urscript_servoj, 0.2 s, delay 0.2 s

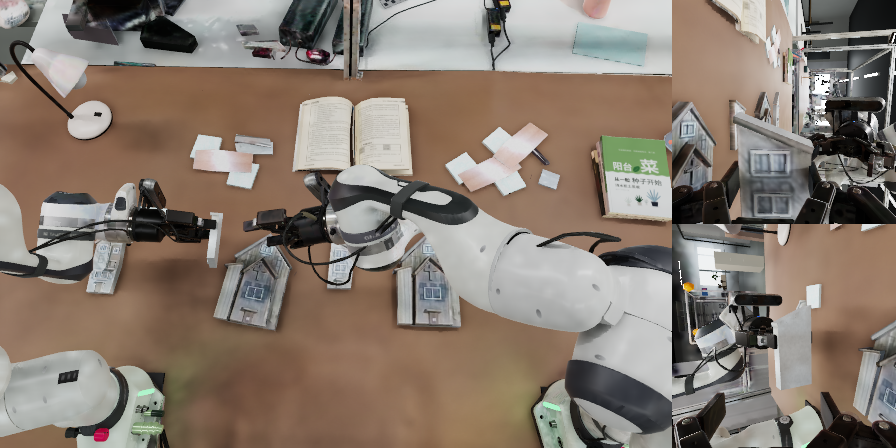R joints 68 25 -8 -105 118 145 -40, 328 195 260, -2 93 -37, 1 -37 -93, 87. L joints 15 7 -9 -153 -80 99 70, 363 308 191, 2 -99 -17, 0 -17 99, 63. Camera 1 4 1129, 38 2 -93, 3 -100 -1
servoj([1.1855, 0.4389, -0.1465, -1.8383, 2.0541, 2.5393, -0.7026]) # right
rq_move(1) # right
servoj([0.2644, 0.1295, -0.1611, -2.6657, -1.4037, 1.7306, 1.2156]) # left
rq_move(70) # left

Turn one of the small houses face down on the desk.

servoj([0.2808, 0.3236, -0.1905, -2.6015, -1.4930, 1.5023, 1.3476]) # left
rq_move(187) # left
